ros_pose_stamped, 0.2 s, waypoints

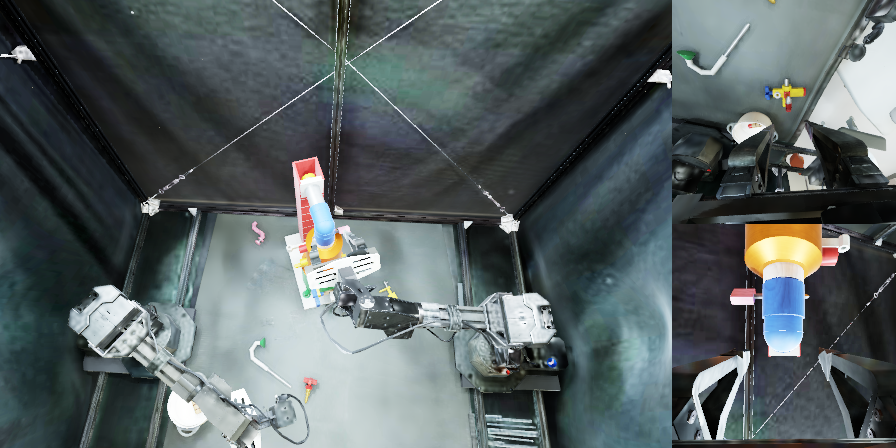R 164 0 401, 83 29 -48, -33 94 0, 61. L -214 182 154, -2 9 -100, -93 -36 -1, 43. Camera -207 7 1226, 44 -2 -90, 4 -100 4
right_pose: {position: {x: 0.1636, y: -0.0003, z: 0.4013}, orientation: {x: -0.143, y: 0.847, z: 0.087, w: 0.505}}
right_gripper: {position: 0.0606}
left_pose: {position: {x: -0.2140, y: 0.1820, z: 0.1541}, orientation: {x: -0.824, y: 0.564, z: 0.036, w: 0.032}}
left_gripper: {position: 0.0434}

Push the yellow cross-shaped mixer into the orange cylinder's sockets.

right_pose: {position: {x: 0.1635, y: -0.0003, z: 0.4011}, orientation: {x: -0.143, y: 0.847, z: 0.086, w: 0.505}}
right_gripper: {position: 0.0620}
left_pose: {position: {x: -0.2202, y: 0.2022, z: 0.1322}, orientation: {x: -0.818, y: 0.572, z: -0.047, w: -0.032}}
